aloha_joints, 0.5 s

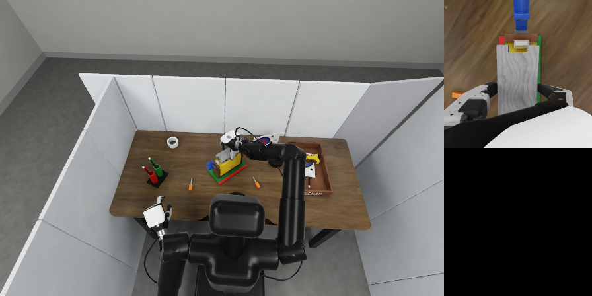R joints -106 -22 119 7 41 19 -4, 524 15 180, -11 11 -99, 81 59 -2, 55, tips -6 102 187, -5 177 181, -14 122 115, -33 124 111, -52 127 109. L joints 47 9 -3 -39 55 17 22, 263 321 131, 85 -16 -50, 51 44 74, 41, tips 10 111 183, 8 172 178, 17 124 115, 36 124 110, 55 128 108. Camera -186 30 1253, 57 1 -82, 1 -100 -1
[0.814, 0.150, -0.045, -0.688, 0.956, 0.303, 0.392, 0.39, 0.010, 0.111, 0.183, 0.008, 0.172, 0.178, 0.017, 0.124, 0.115, 0.036, 0.124, 0.110, 0.055, 0.128, 0.108, -1.859, -0.382, 2.072, 0.130, 0.716, 0.323, -0.078, 0.53, -0.006, 0.102, 0.187, -0.005, 0.177, 0.181, -0.014, 0.122, 0.115, -0.033, 0.124, 0.111, -0.052, 0.127, 0.109]

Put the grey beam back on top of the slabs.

[0.814, 0.150, -0.045, -0.688, 0.956, 0.303, 0.392, 0.44, 0.010, 0.112, 0.182, 0.008, 0.171, 0.178, 0.017, 0.124, 0.115, 0.036, 0.124, 0.110, 0.055, 0.128, 0.108, -1.866, -0.375, 2.090, 0.125, 0.715, 0.313, -0.104, 0.06, -0.006, 0.102, 0.187, -0.005, 0.176, 0.181, -0.014, 0.122, 0.115, -0.033, 0.124, 0.111, -0.052, 0.127, 0.109]
